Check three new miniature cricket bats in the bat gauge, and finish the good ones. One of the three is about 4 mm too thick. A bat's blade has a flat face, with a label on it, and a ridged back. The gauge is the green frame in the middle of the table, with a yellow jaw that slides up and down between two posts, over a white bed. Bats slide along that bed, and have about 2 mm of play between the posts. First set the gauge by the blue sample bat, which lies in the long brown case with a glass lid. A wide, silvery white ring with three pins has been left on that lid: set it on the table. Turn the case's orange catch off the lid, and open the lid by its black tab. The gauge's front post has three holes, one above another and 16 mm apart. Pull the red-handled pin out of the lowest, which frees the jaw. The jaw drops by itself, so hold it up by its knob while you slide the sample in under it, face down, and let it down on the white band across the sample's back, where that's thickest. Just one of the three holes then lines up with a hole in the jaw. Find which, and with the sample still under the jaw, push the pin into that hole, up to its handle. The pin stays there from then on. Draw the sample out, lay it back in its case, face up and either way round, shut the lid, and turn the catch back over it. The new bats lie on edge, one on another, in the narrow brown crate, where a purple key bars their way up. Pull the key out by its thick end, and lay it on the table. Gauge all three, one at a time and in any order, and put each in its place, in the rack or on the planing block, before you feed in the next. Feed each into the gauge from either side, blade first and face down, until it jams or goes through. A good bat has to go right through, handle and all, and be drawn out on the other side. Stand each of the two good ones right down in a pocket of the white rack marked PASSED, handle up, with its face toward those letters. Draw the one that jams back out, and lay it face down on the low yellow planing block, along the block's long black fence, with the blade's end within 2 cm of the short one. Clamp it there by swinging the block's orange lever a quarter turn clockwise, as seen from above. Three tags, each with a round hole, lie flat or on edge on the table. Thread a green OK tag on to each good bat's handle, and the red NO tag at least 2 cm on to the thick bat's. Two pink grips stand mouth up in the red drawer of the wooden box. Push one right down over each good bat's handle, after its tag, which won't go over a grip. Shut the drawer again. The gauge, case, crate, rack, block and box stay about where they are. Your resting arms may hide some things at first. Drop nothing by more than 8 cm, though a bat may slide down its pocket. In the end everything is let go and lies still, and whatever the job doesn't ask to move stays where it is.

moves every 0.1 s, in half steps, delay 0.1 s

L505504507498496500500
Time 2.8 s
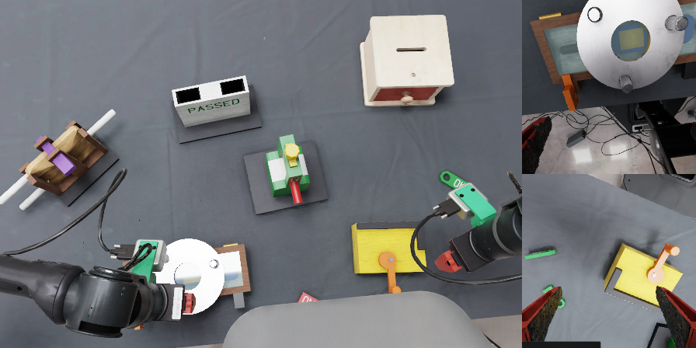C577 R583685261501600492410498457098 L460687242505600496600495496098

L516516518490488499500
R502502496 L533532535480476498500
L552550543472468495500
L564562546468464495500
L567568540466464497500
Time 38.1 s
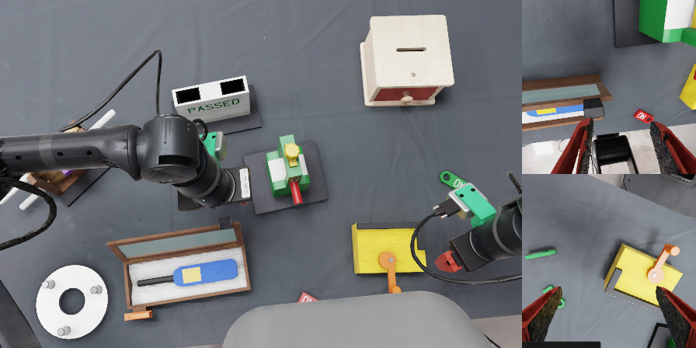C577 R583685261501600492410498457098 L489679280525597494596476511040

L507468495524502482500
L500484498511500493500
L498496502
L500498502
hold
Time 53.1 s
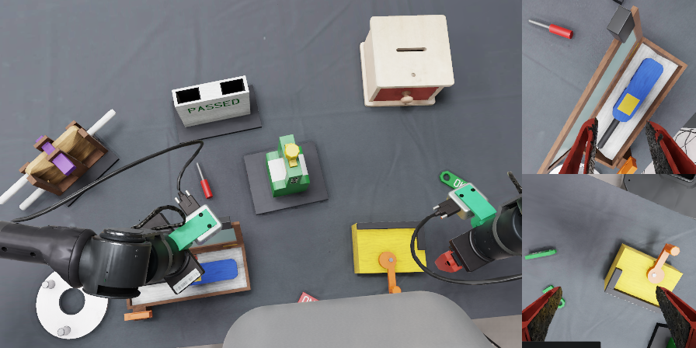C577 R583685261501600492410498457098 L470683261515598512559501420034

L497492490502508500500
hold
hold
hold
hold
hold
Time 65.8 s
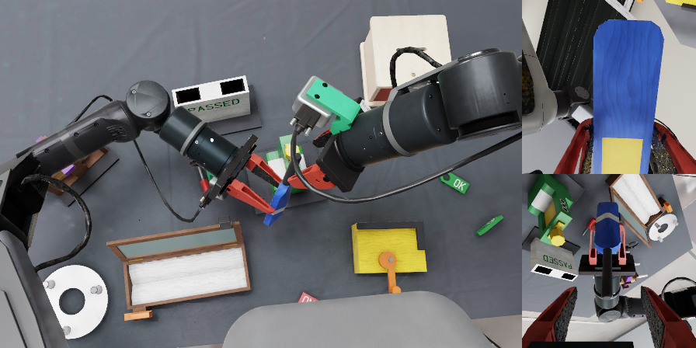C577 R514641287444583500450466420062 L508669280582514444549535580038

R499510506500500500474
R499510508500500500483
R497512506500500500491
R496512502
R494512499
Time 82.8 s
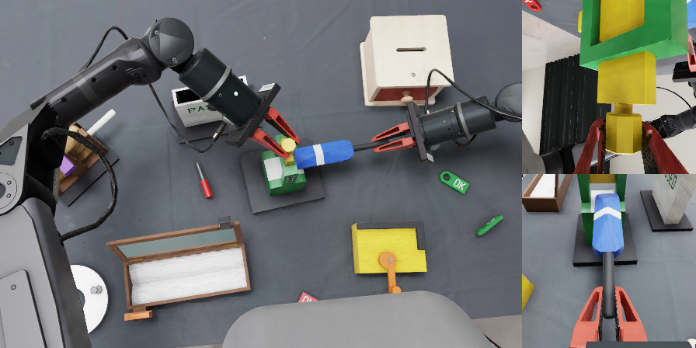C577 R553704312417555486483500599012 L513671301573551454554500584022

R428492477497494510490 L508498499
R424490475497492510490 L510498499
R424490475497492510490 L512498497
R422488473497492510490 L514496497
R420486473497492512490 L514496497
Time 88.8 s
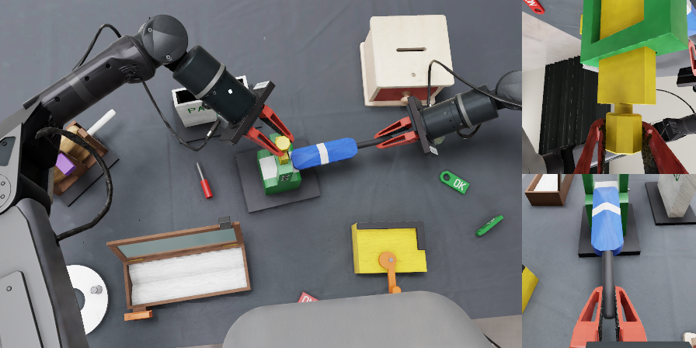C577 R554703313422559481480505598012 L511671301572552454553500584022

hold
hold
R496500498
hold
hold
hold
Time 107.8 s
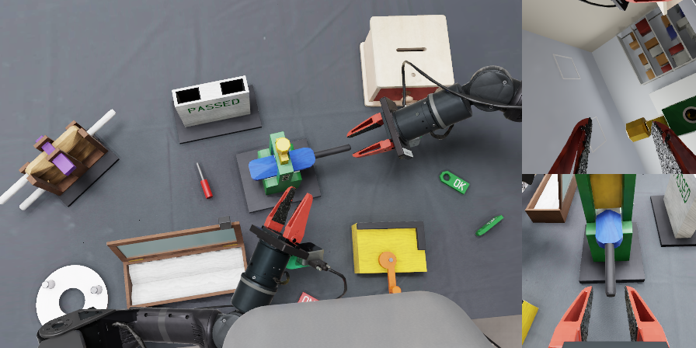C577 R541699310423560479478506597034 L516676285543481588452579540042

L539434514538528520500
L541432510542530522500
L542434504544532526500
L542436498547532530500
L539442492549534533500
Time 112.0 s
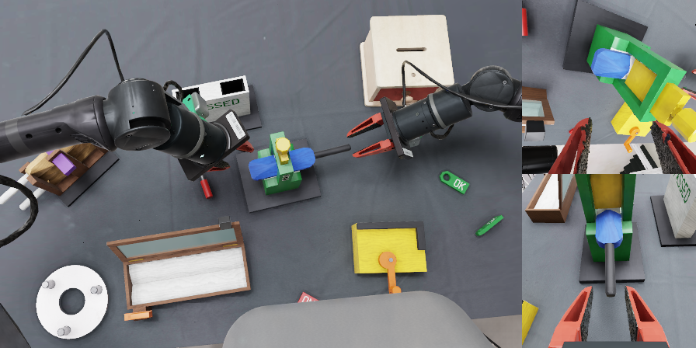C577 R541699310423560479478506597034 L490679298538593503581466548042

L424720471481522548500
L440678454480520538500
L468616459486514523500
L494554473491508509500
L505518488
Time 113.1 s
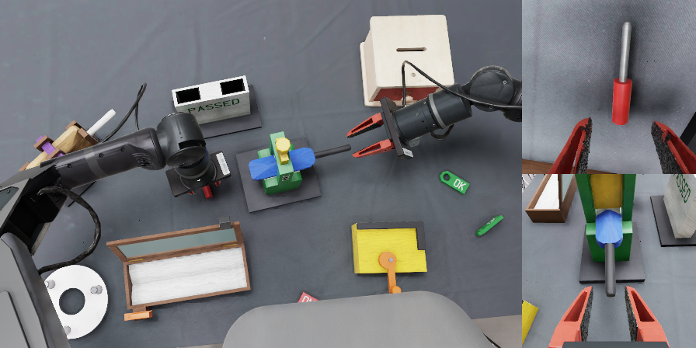C577 R541699310423560479478506597034 L473720294504599490593500536042

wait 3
L498508500500500500492
L498516502500500500492
L500524500500500498495
L502526496
L505526494
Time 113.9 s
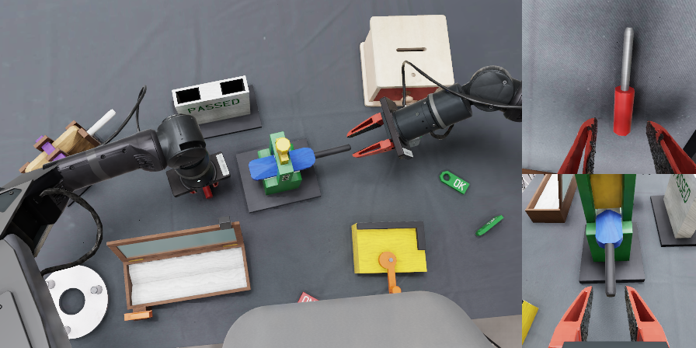C577 R541699310423560479478506597034 L473723294503599490594500535035

L502520496
L504516498
L504512498
L504510498
L502508498
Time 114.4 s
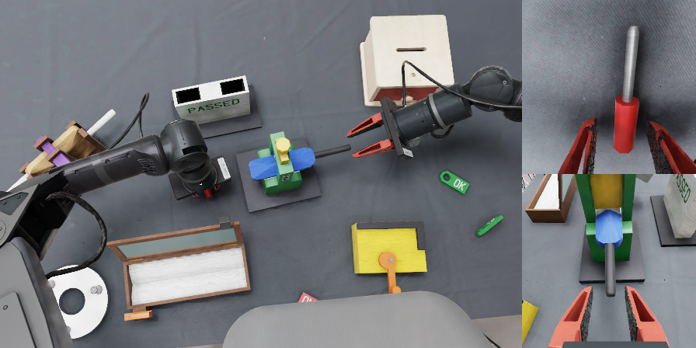C577 R541699310423560479478506597034 L473727293504599490593500535034

L502506500
hold
L502500500500500500466
L502500500500500500466
L500500500500500500481
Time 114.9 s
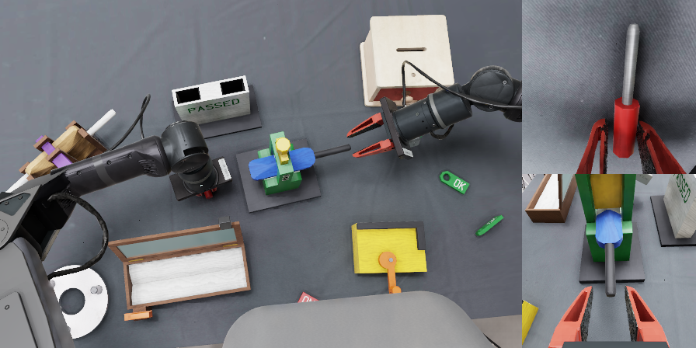C577 R541699310423560479478506597034 L473728293504599490594500535017

L500500500500500500488
L500500500500500500488
L500500500500500500488
L500488500
L500476500
L498468504
L495462506
L495460506
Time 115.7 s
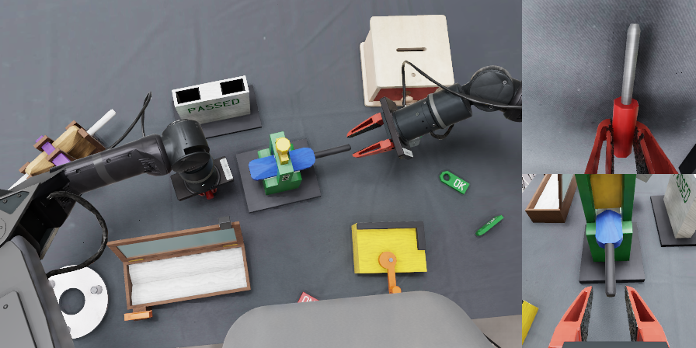C577 R541699310423560479478506597034 L474725293504599489594500535013

L493468505
L491480505
L494490503
L494494501
L496494502
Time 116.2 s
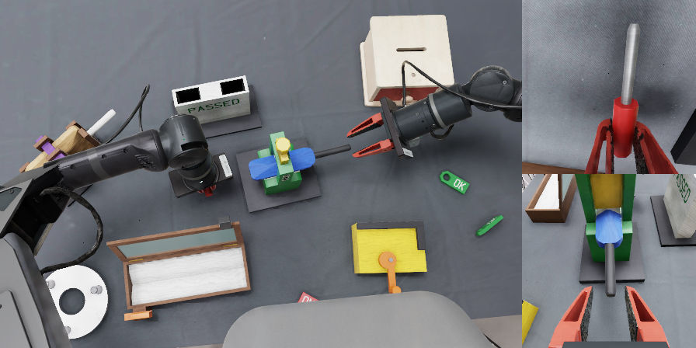C577 R541699310423560479478506597034 L474721293504599489594500535013

L496494502
L496494502
L496496502
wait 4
R500500500502498500500
R500500500504496500500
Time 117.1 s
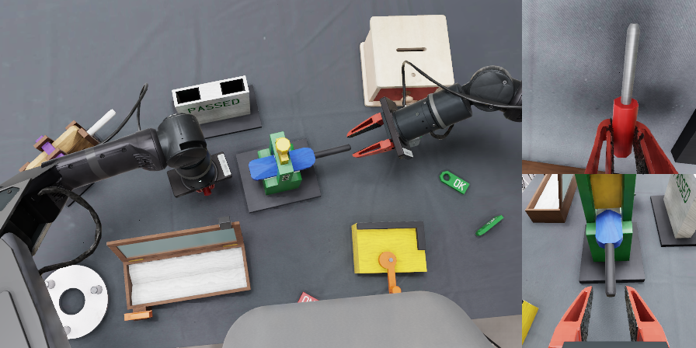C577 R541699310423560479478506597034 L474720294504599490594500535013

R500498498508492503500
R498496500512490505500
R498496500514488505500
R496496500518486506500
R496494498521482508500
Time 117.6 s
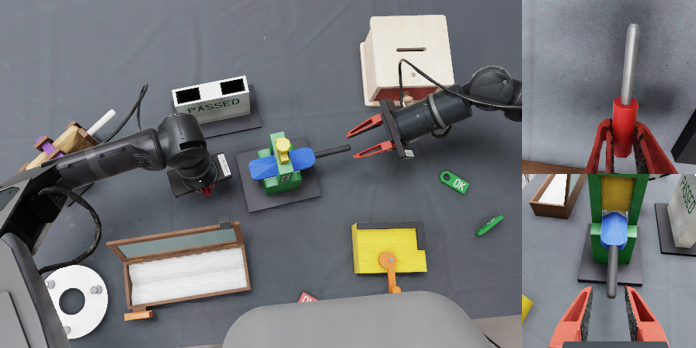C577 R541698310423560478470496595034 L474720294504599490594500535013

R496494498525480508500
R496494500527480509500
R496492500531478511500
R494492497533476511500
R494490497533476513500
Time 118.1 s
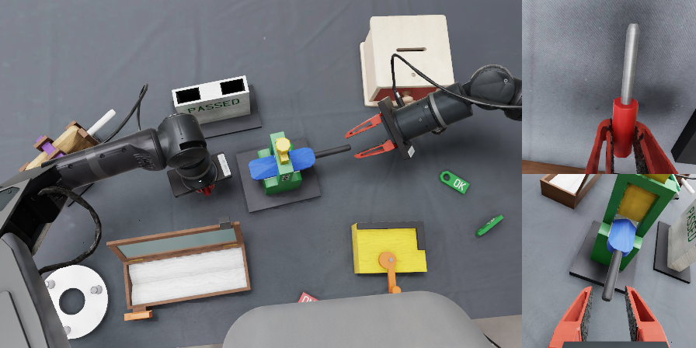C577 R541697309422559478454471584034 L474720294504599490594500535013

R494490497535474513500
R494490499537474513500
R494490499539472514500
R494490497539472514500
R494490497539472514500
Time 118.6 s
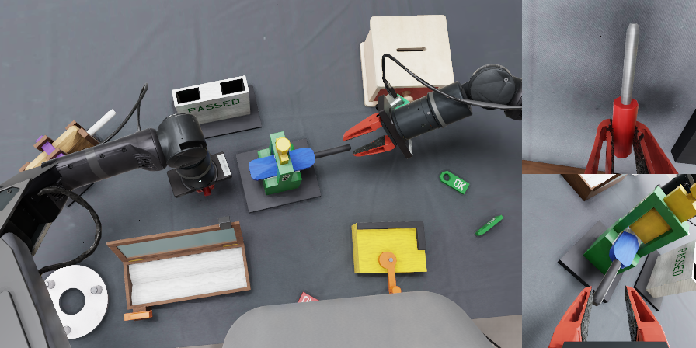C577 R540695308421557478441441555034 L474720294504599490594500535013

R492490497541470514500
R494492499541472514500
R494490499541472516500
R492492497541472516500
R494492499539474514500
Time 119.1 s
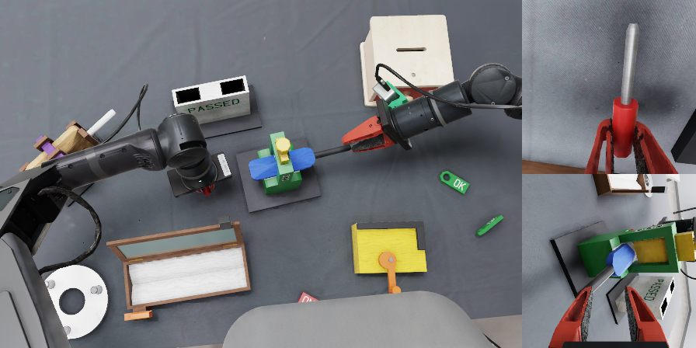C577 R539693308420555478441420512034 L474720294504599490594500535013

R494490497539474514500
R492490499539474514500
R494492499537476513500
R494494499535476513500
R494494499535478511500
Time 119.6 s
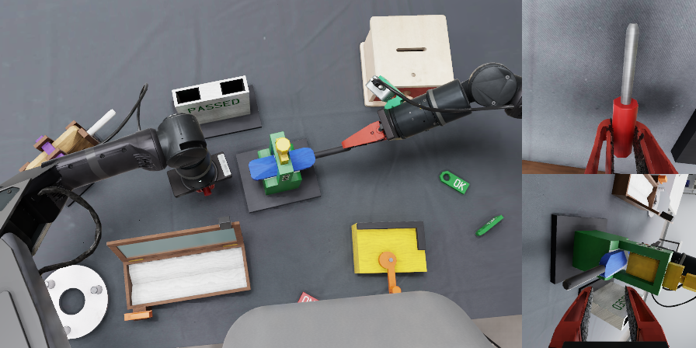C577 R538691307419554478453417470034 L474720294504599490594500535013

R494494499533480511500
R494492499531480511500
R496494502527482509500
R496494502523484508500
R494494499521486508500
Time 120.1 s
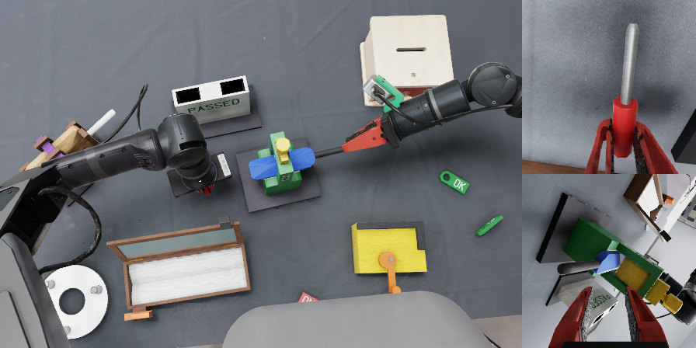C577 R537690307418553478468426441034 L474720294504599490594500535013

R494496499517490508500
R496496500514492505500
R498498500510494503500
R498498502508496503500
hold
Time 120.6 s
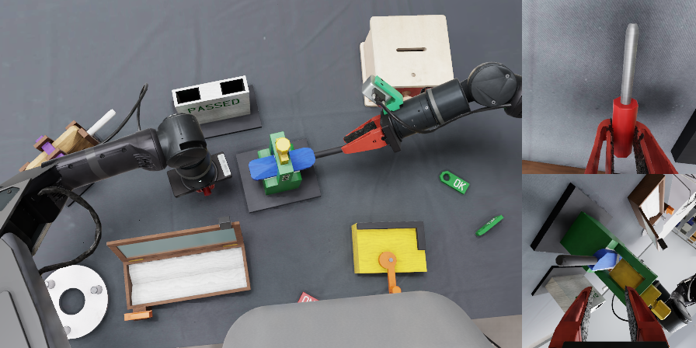C577 R537690307417552478476432430034 L474720294504599490594500535013

hold
hold
hold
hold
hold
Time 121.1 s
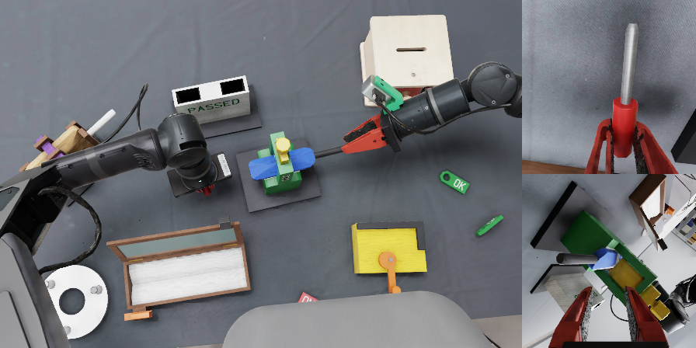C577 R537689307417552478477433429034 L474720294504599490594500535013

R496502500502498500500
R488506499510492505500
R478512498521486508500
R467518493527484513500
R461524492535480515500
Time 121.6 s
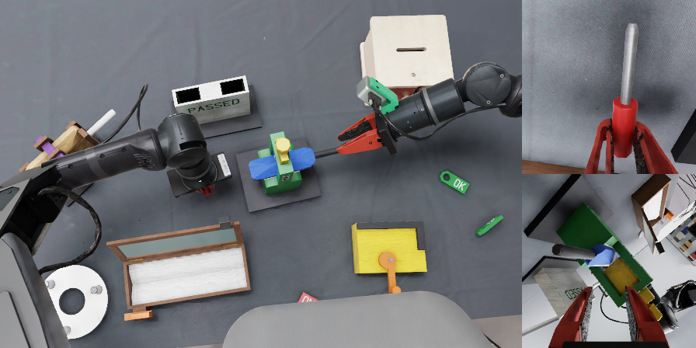C577 R534689307416550478486441420034 L474720294504599490594500535013

R455532488539476516500
R451532487541476516500
R451530487541476516500
R453528486541478516500
R455526488537482515500
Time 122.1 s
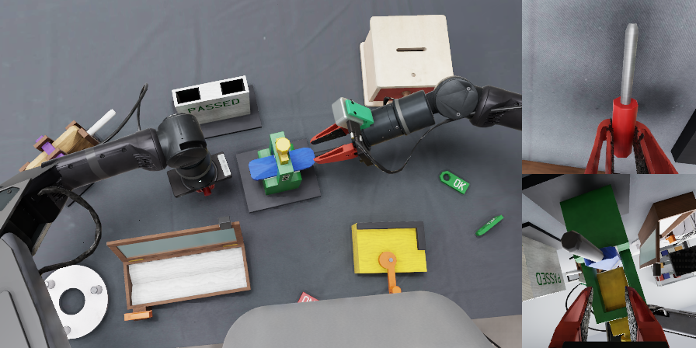C577 R523694305413545479511476404034 L474720294504599490594500535013

R461524486531484513500
R471520489523488510500
R483514492514492505500
R492510495
R498508498
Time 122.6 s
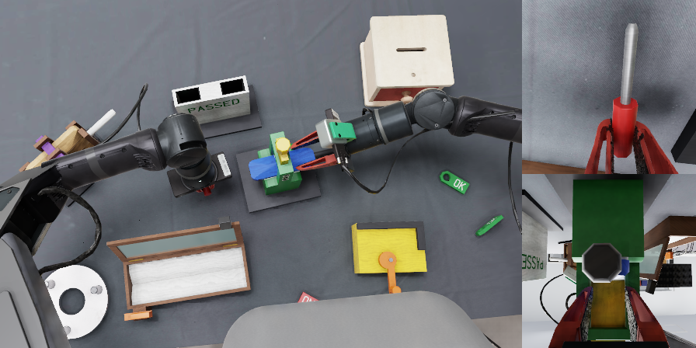C577 R516698304412542479523500403034 L474720294504599490594500535013

R500508498
R502508498
R500506498
R500506498
R500506498
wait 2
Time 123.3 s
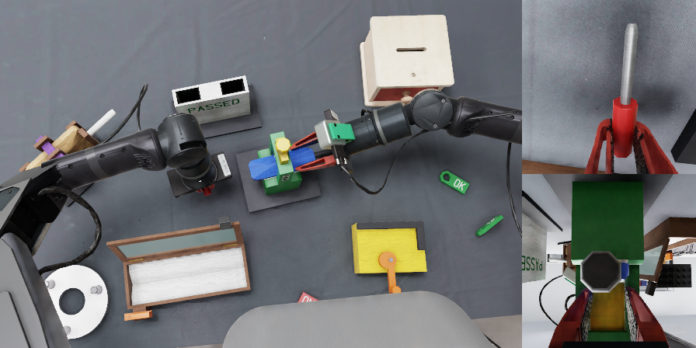C577 R516698303412542479523499403034 L474720294504599490594500535013

hold
hold
R498500500500500500515
R498500500500500500515
R496502500500500500524
R496502500500500500517
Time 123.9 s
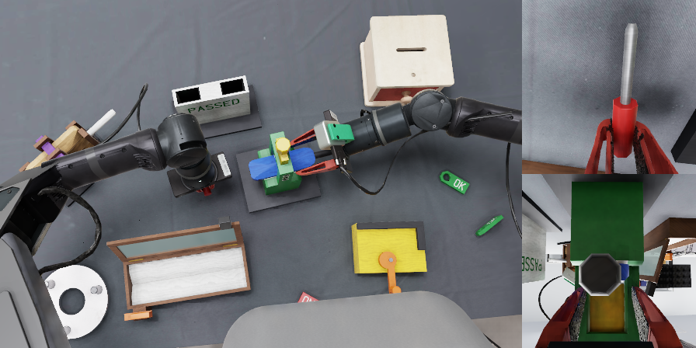C577 R515699303412542479523500403052 L474720294504599490594500535013

R494502497498500500524
R494502497498500500516
R494502497500500500523
R494502499500502500516
R490502497500502500509
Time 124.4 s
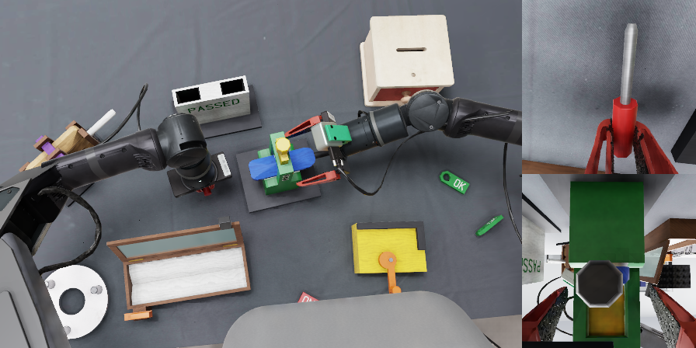C577 R514699303412542479523500403089 L474720294504599490594500535013

R488504495
R488504495
R488504497
R488504497
R490502497
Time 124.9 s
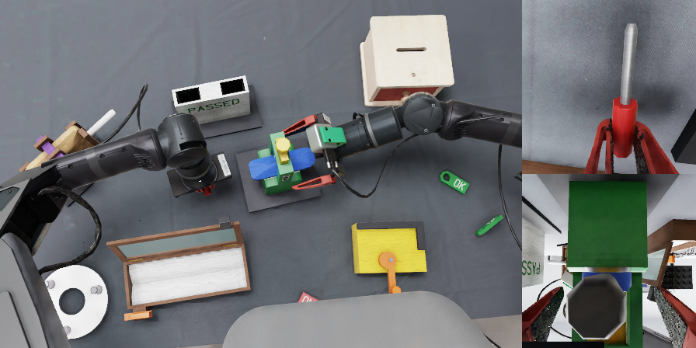C577 R512700303412543479523500403094 L474720294504599490594500535014

R492502497
R492502499
R492502499
R494502499
R494502499
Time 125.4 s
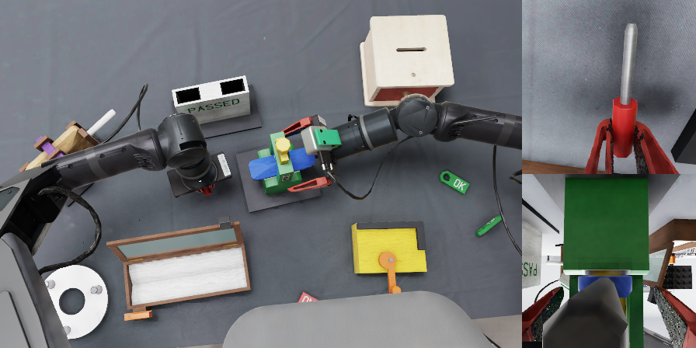C577 R510701302412542479523500403094 L474720294504599490594500535014

R494502499
R494502499
R496502500
R496502500
R494502499
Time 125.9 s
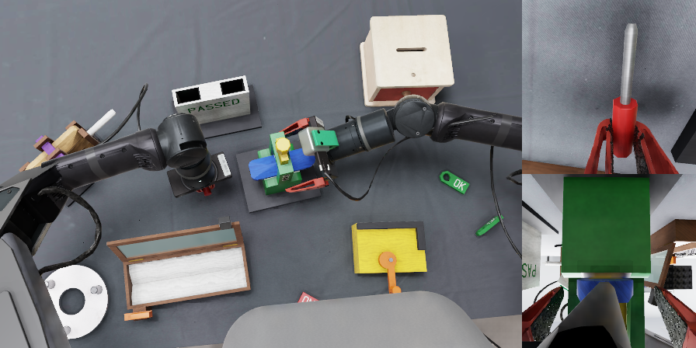C577 R509702302412542479523500403094 L474720294504599490594500535014

R494502499
R494500499
R496502500
R496502500
R496502500
